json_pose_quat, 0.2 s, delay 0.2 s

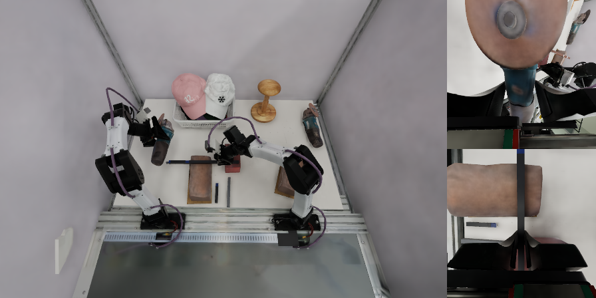R 268 53 83, -3 72 -70, 100 4 0, 14. L 329 316 187, 34 -58 -74, 10 -76 64, 64. Camera -178 15 964, 51 2 -86, 1 -100 -1
{"right": {"position": [0.268, 0.053, 0.083], "rotation": [0.281, -0.640, -0.663, -0.270], "gripper": 0.014}, "left": {"position": [0.329, 0.316, 0.187], "rotation": [0.328, 0.927, 0.107, 0.148], "gripper": 0.064}}

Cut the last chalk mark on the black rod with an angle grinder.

{"right": {"gripper": 0.000}, "left": {"position": [0.336, 0.335, 0.211], "rotation": [0.281, 0.939, 0.054, 0.192], "gripper": 0.023}}
